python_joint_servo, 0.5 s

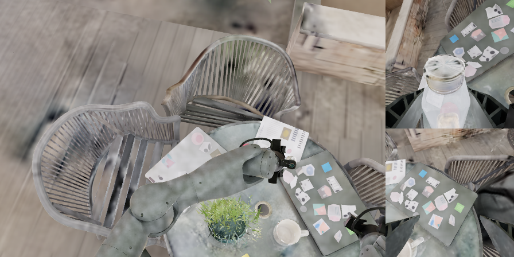R joints -58 34 27 -119 128 17 -22, 317 -534 277, 51 -28 -81, -48 -88 0, 82. L joints 16 -109 -9 -43 -16 38 -32, 523 -294 235, 41 -50 -76, -88 -1 -47, 49. Camera 55 -16 1313, 46 3 -89, 11 -99 2
right.servo_j([-1.004, 0.592, 0.479, -2.074, 2.242, 0.293, -0.389])
right.gripper.move(0.082)
left.servo_j([0.284, -1.897, -0.153, -0.745, -0.283, 0.667, -0.557])
left.gripper.move(0.049)

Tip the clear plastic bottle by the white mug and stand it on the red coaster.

left.servo_j([0.369, -1.876, -0.274, -0.600, -0.343, 0.597, -0.433])
left.gripper.move(0.035)
